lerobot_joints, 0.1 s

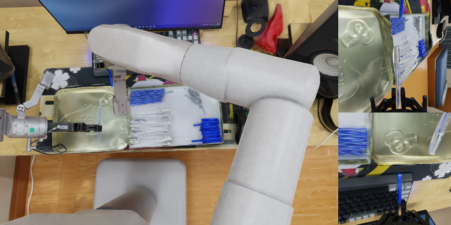R joints 88 22 -105 -86 -31 -25 43, 473 18 108, 25 33 -91, -21 94 28, 5. L joints -70 69 108 -116 -132 27 -2, 283 53 89, 5 -82 -57, -9 -57 81, 8. Camera 164 -166 768, 23 0 -97, -2 -100 -1
{"right_j1.pos": 88.1, "right_j2.pos": 21.7, "right_j3.pos": -104.6, "right_j4.pos": -85.9, "right_j5.pos": -30.5, "right_j6.pos": -25.0, "right_j7.pos": 43.3, "right_grip.pos": 7, "left_j1.pos": -70.4, "left_j2.pos": 68.7, "left_j3.pos": 108.0, "left_j4.pos": -115.6, "left_j5.pos": -132.1, "left_j6.pos": 26.5, "left_j7.pos": -1.6, "left_grip.pos": 12}

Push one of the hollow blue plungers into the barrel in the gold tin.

{"right_j1.pos": 86.4, "right_j2.pos": 19.1, "right_j3.pos": -102.1, "right_j4.pos": -84.0, "right_j5.pos": -22.6, "right_j6.pos": -23.4, "right_j7.pos": 49.2, "right_grip.pos": 0, "left_j1.pos": -70.4, "left_j2.pos": 68.7, "left_j3.pos": 108.0, "left_j4.pos": -115.6, "left_j5.pos": -132.1, "left_j6.pos": 26.5, "left_j7.pos": -1.6, "left_grip.pos": 0}
